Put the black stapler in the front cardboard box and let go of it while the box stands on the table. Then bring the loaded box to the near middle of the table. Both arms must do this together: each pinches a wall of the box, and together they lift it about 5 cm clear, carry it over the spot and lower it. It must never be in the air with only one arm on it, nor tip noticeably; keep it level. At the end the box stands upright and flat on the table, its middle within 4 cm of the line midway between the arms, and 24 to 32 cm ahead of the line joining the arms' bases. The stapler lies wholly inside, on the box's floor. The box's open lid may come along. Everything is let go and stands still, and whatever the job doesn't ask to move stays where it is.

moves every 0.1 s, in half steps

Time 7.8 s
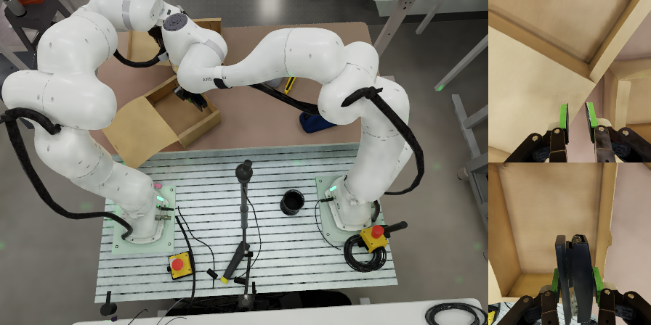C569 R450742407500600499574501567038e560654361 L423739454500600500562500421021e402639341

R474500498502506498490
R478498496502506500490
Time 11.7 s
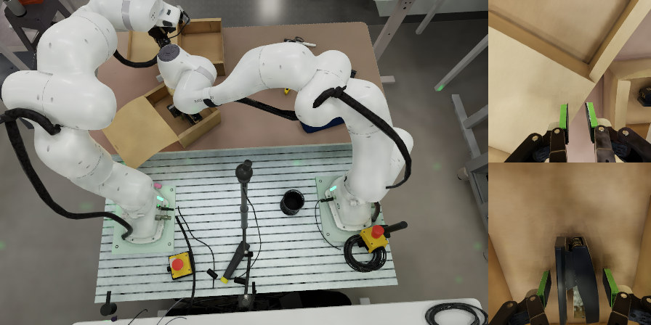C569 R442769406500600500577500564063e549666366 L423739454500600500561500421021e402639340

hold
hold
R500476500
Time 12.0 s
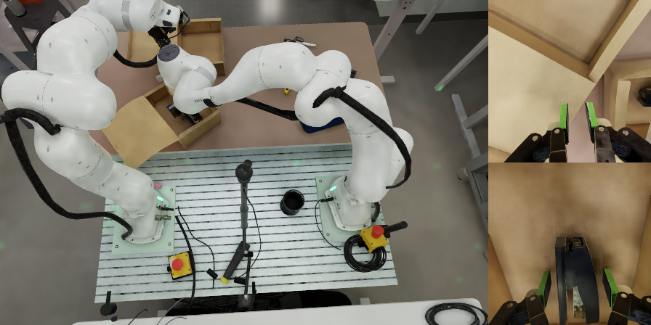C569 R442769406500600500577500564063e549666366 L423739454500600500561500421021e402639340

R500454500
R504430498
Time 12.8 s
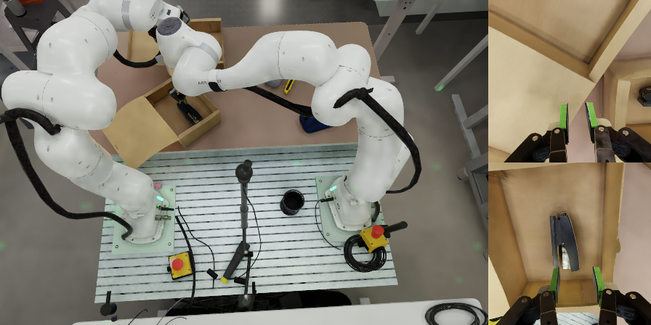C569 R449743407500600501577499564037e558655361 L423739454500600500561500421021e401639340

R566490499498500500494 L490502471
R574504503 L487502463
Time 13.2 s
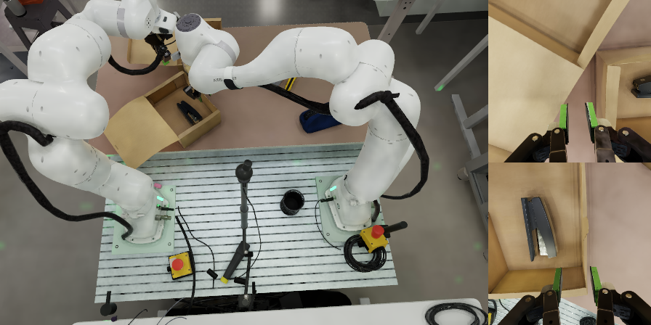C569 R461743408501600500577500564034e566649358 L421740447500600499562499421021e399638334

R542504497 L472508436500498502500
R526504500 L474506438502498502500
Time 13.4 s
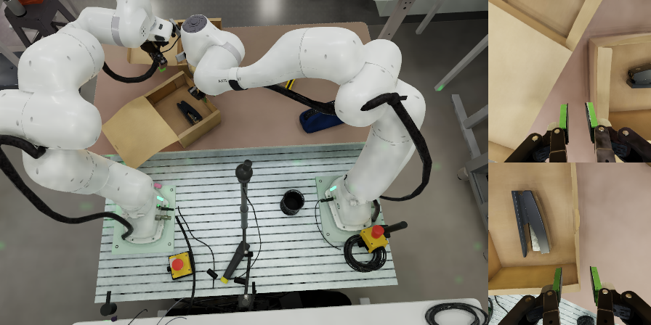C569 R465743408500600500577500564034e569647356 L417741438500600499563499422021e396637326

R508500499 L478506444
R496500496 L479506450502498500500
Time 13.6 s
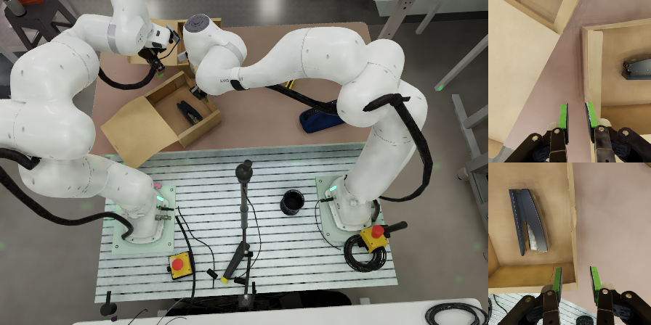C569 R466743408500600500577500564034e570646356 L415741433500600500563500422021e394637321

L483504461
L490504477
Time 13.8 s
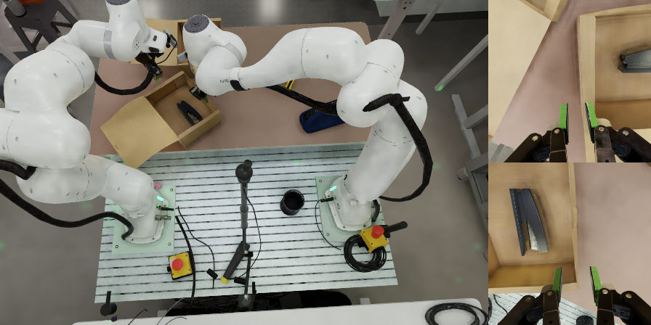C569 R466743408500600500577500564034e570646356 L414742429501600500563500423021e393637317

L491504483
L491502485500498502500
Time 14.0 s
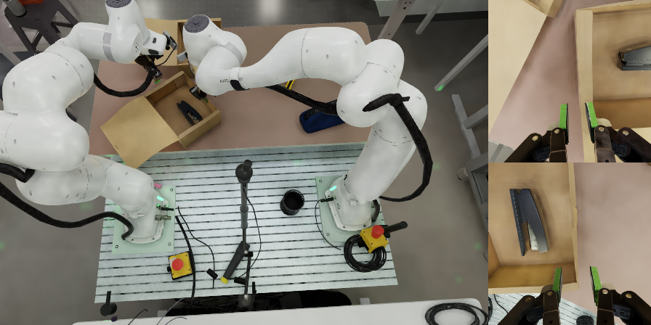C569 R466743408500600500577500564034e570646356 L413742427500600500563500423021e392637315

L489500481
L491500483
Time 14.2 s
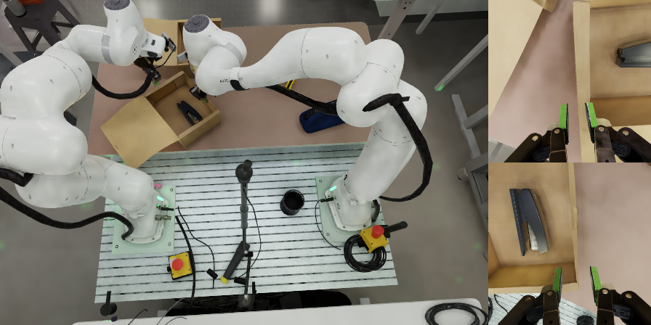C569 R466743408500600500577500564034e570646356 L413742426500600500564500423021e392637314

L491500485
L491500485
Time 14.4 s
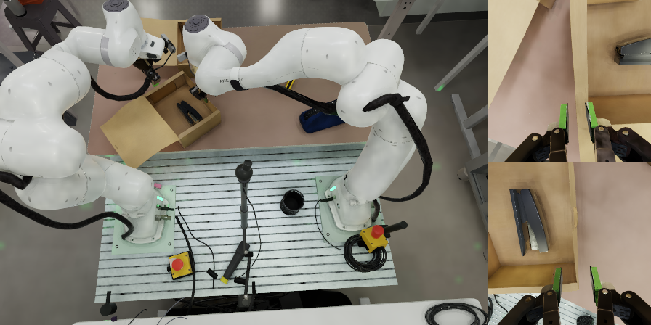C569 R466743408500600500577500564034e570646356 L412742424500600500564500423021e391637312

L491500485
L493500487
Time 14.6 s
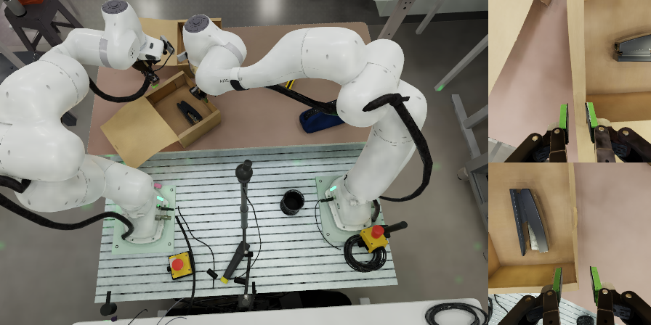C569 R466743408500600500577500564034e570646356 L412742423500600500564500423021e391638311

L496500494
hold
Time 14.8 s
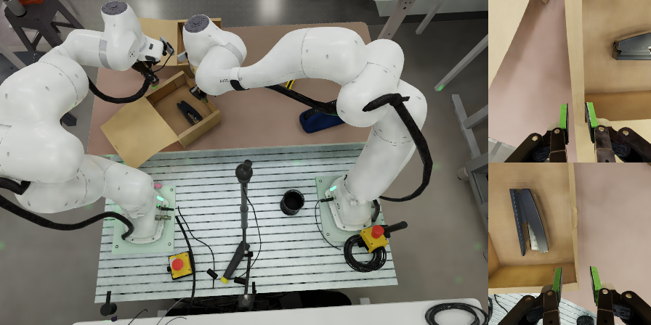C569 R466743408500600500577500564034e570646356 L411743422500600500564500423021e391638310

hold
hold
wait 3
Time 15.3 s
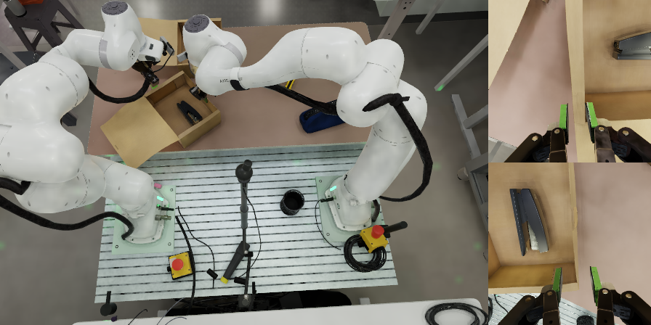C569 R466743408500600500577500564034e570646356 L411742422500600500564500423021e391638310

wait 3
R502520500 L501520508
R502542500 L505542514
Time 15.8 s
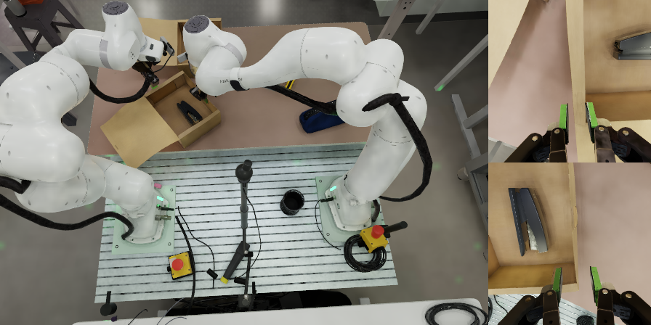C569 R466744407500600500577500564034e570646356 L411743422500600500564500423021e391638311

R500536502 L505536514
R498528504 L504532506
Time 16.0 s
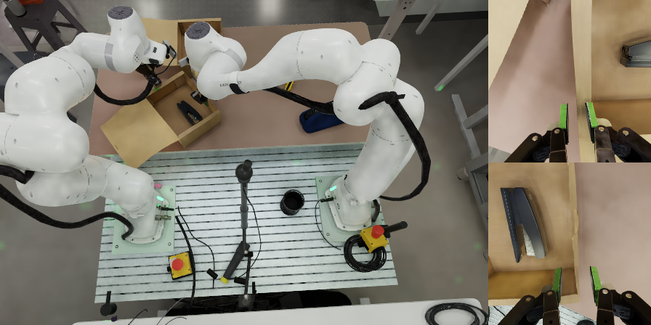C569 R466750407500600499577500564034e568648357 L412749424499600499564500423021e392637315

R500520502 L502522500
R502530500 L502534498500498498500
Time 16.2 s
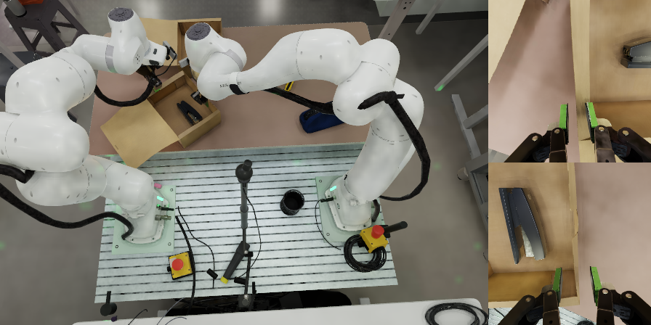C569 R466752407500600499577500564034e568648358 L412751424499600499564500423021e393637316

R500522502 L502524500
R500512502 L502516502
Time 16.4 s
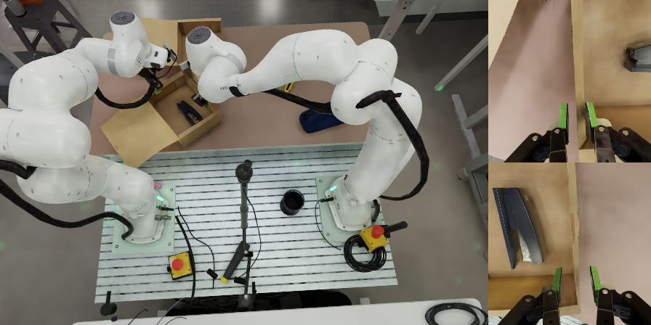C569 R466754407500600499577500564034e567648358 L412753424499600499565500424021e393637317

R500510502 L502512502
R502516502 L502518500
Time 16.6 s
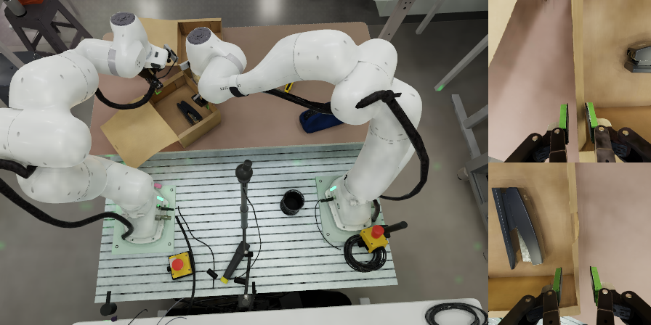C569 R466755407500600499577500564034e567649358 L412755424499600499565500424021e393637318

R500516502 L502518502
R500514502 L502516502
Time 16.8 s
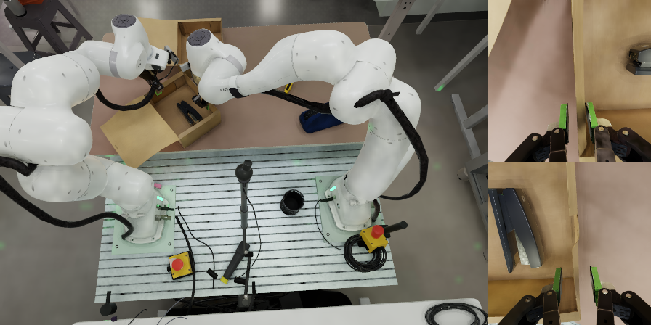C569 R466757407500600499577500564034e567649359 L412756424499600499565500424021e393637319

R500512502 L502516502
R500514502 L502516500
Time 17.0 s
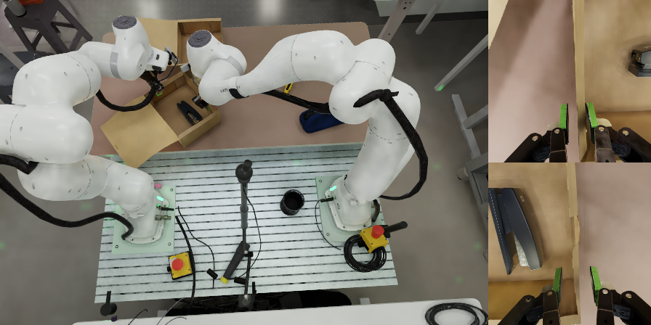C569 R466758407500600499577500564034e567649359 L412757424499600499565500424021e394637320

R500508502502500500467 L502508500502500498479
R502502500502500500467 L502502500500500498479
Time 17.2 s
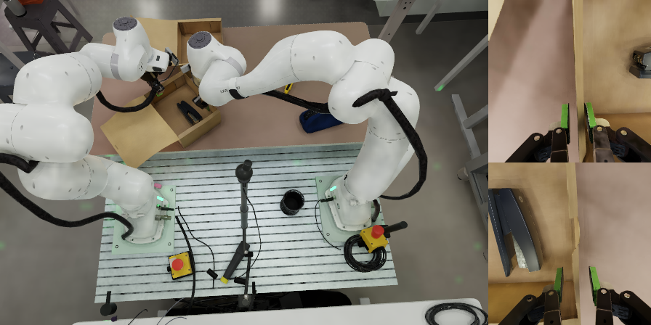C569 R466759408500600499577500564032e566649359 L412758424499600500565500424018e394637320

R502498500502500500469 L502500500500500498482
R502500500502500500479 L500500500500500500491
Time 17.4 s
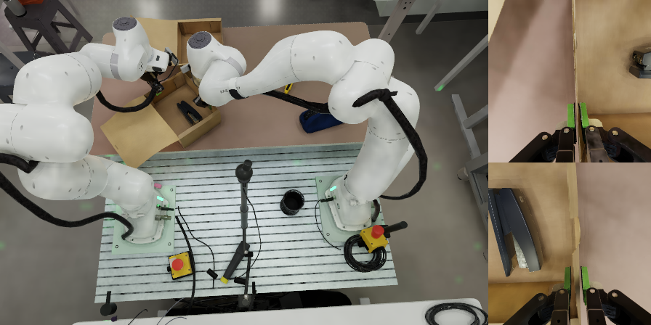C569 R466759408500600499577500564010e566649359 L412758424500600500565500424004e394637320

R502500500502500500489
R500500500502500500493
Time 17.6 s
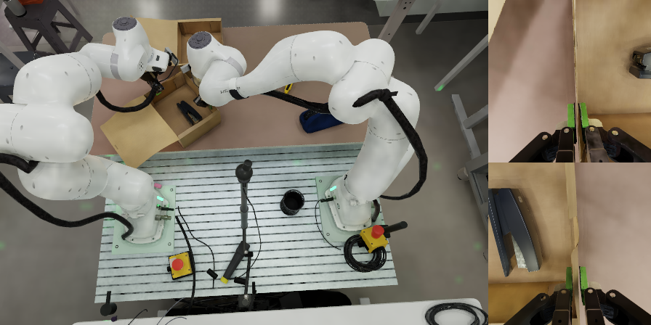C569 R466759408500600500577500564008e566649359 L412758424500600500565500424004e394637320

R500500500502500500493
R500500500500500500493
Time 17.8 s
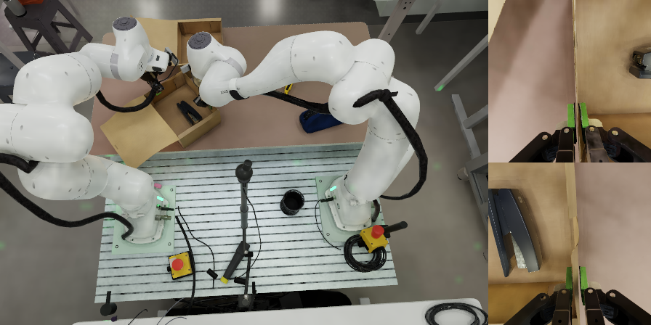C569 R466759408500600500577500564008e566649359 L412758424500600500565500424004e394637320

hold
hold
R500484500 L502484500
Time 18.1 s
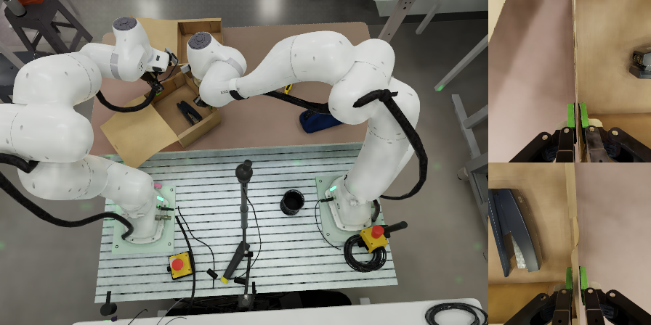C569 R466759408500600500577500564008e567649359 L412758424500600500565500424004e394637320

R500470500 L502470500
R500448500 L500448500
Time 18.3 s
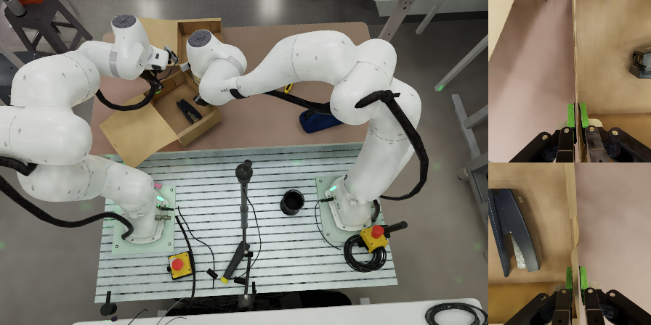C569 R466755408500600500577500564008e567648358 L412755424500600500565500424004e393637318

R500440498 L500442498
R498446498 L500446498
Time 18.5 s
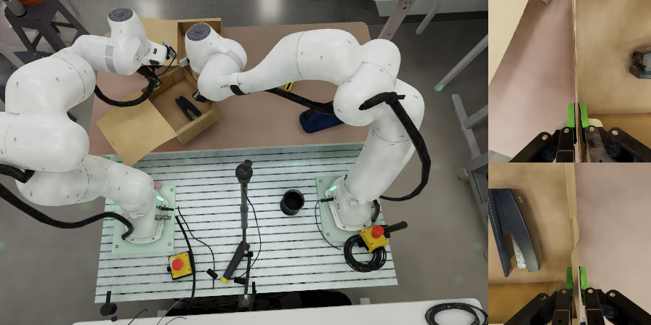C569 R466749408500600500577500564008e569647357 L412749424500600500565500424004e392637315

R500454498 L500454498
R498474500 L500476500
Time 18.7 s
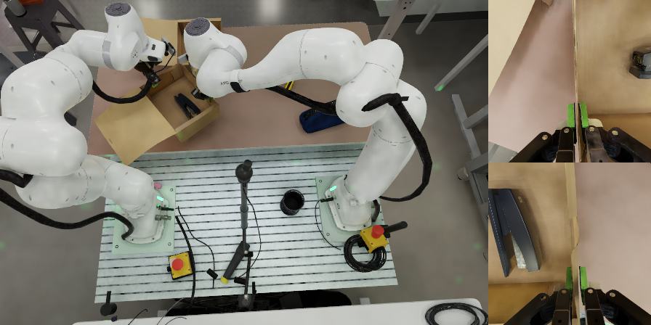C569 R466745408500600500577500564008e570647356 L412745424500600500565500424004e392637313

R500490500 L500490500
hold
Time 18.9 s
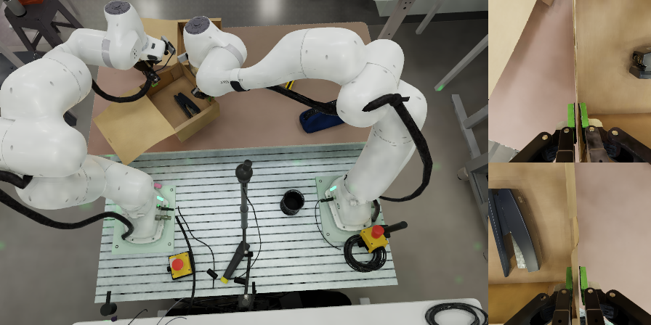C569 R466745408500600500577500564008e570646356 L412744424500600500565500424004e392637313

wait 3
R518500497 L518500497
R538500495 L538500495
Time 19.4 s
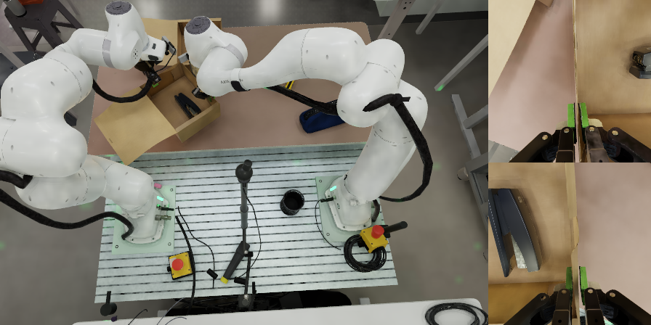C569 R467745408500600500577500564008e570646356 L412744424499600500565500424004e392637313

R563500490 L565500493
R571498491 L573500491
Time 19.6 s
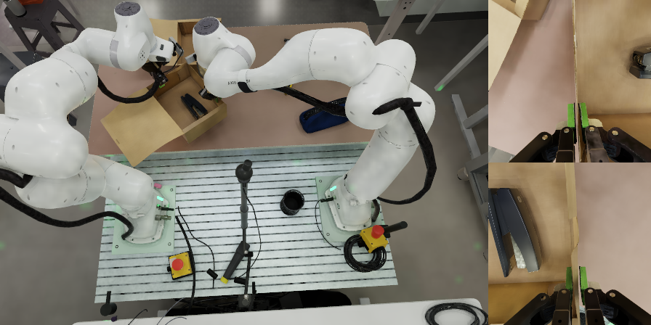C569 R475745406501600500577500564008e575643352 L421744423499600500565500424004e393637313

R545498493 L544500495
R543498493 L544500495
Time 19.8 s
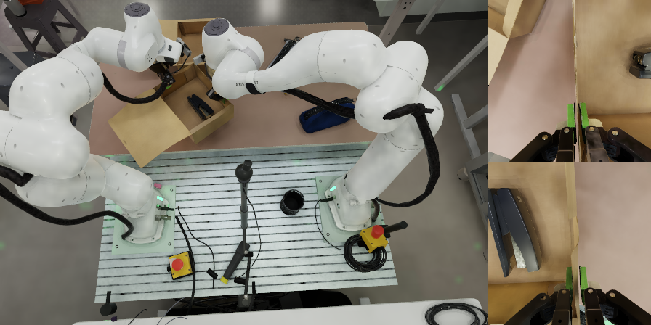C569 R479745406501600500577500564008e579641350 L425744422499600500565500424004e393637314

R553498492 L553500492
R549498493 L551500494
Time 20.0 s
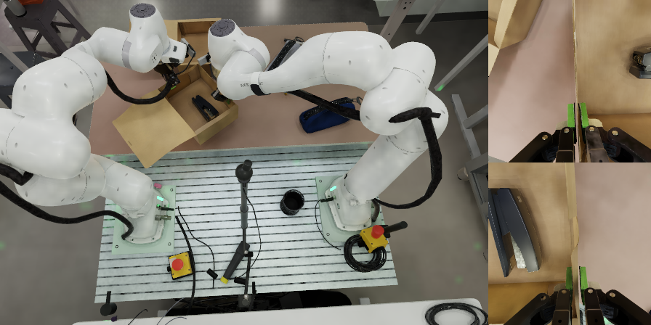C569 R485745405501600500577500564008e582640347 L431744421499600500565500424004e394637315

R551498494 L550498496
R549500493 L551502494
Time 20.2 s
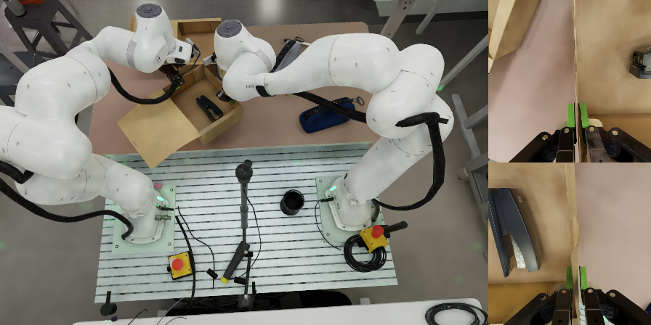C569 R489745405501600500577500564008e585639345 L435744421499600500565500424004e395637316

R547500491 L549502493
R551498492 L553498494
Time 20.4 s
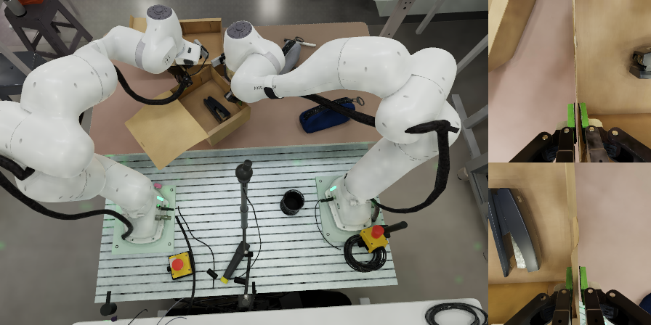C569 R495745404501600500577500564008e589637341 L441744420499600500565500424004e396637317

R551498492 L553498492
R547498493 L547500493
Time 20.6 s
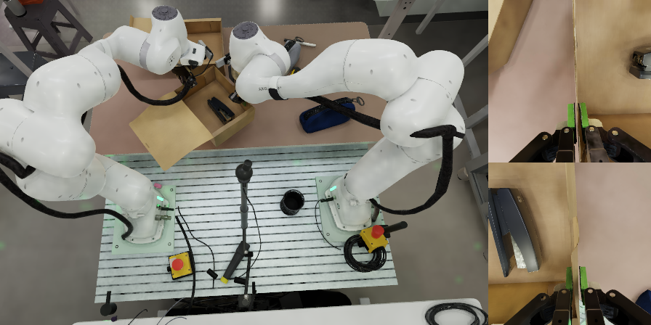C569 R500745403501600500577500564008e591637339 L446744419499600500565500424004e397637318

R551498492 L552498496
R551498494 L553500494
